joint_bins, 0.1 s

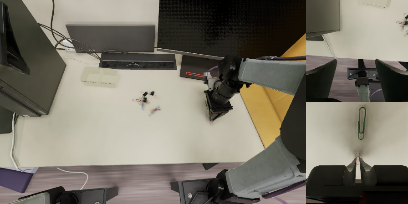R joints -11 104 62 -48 0 -11, 262 -291 20, -1 -1 -100, 0 -100 1, 8. L joints 11 84 111 -88 4 9, 270 274 323, 48 2 -87, 2 -100 -1, 87. Camera 57 -5 544, 48 -8 -87, -7 -100 5

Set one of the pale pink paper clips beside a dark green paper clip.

128 128 128 128 128 128 7 128 128 128 128 128 128 255
